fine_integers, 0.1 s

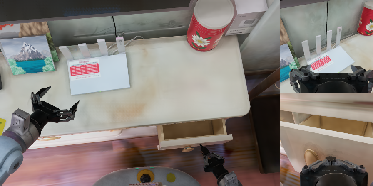R 250 -248 180, 77 34 -54, 40 -92 0, 0. L 401 237 558, 68 -39 -62, -50 -87 0, 103. Camera 122 14 1558, 26 -1 -97, -5 -100 0
24990,-24783,17954,-25400,-5231,-13900,0,40090,23714,55795,25489,-6780,12413,10326

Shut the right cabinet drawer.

29318,-24905,18307,-25385,-4447,-14707,0,40074,23689,55799,25498,-6796,12429,10360
